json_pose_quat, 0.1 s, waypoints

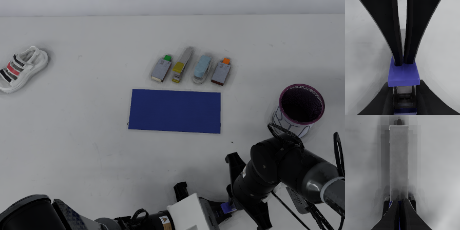R 214 -114 50, -6 16 -99, -94 -35 0, 0. L 205 -88 14, 31 -83 -46, -94 -34 0, 18. Camera 1 8 868, 44 0 -90, -1 -100 0
{"right": {"position": [0.214, -0.114, 0.050], "rotation": [0.048, -0.817, 0.570, 0.071], "gripper": 0.000}, "left": {"position": [0.205, -0.088, 0.014], "rotation": [0.297, 0.700, -0.490, 0.426], "gripper": 0.018}}

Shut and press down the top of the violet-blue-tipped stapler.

{"right": {"position": [0.215, -0.112, 0.049], "rotation": [0.049, -0.814, 0.575, 0.072]}, "left": {"position": [0.205, -0.088, 0.015], "rotation": [0.297, 0.698, -0.494, 0.424], "gripper": 0.025}}
